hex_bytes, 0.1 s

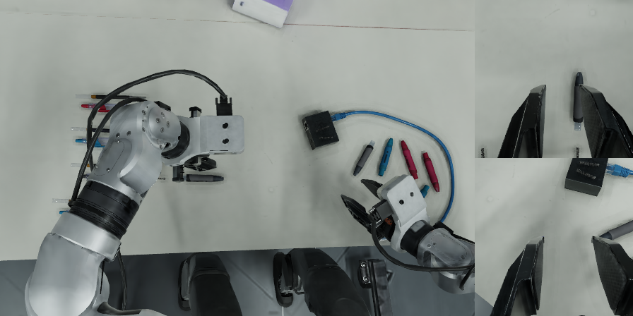R 278 645 88, -43 65 62, 82 0 57, 37. L 50 631 138, 54 84 1, 3 -1 -100, 26. Camera 701, 14 97 21, 99 -14 0

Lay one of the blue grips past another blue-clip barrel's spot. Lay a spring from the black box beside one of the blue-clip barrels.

7E08727C572A8088C68E98CD7CD85D8067B77EBB19
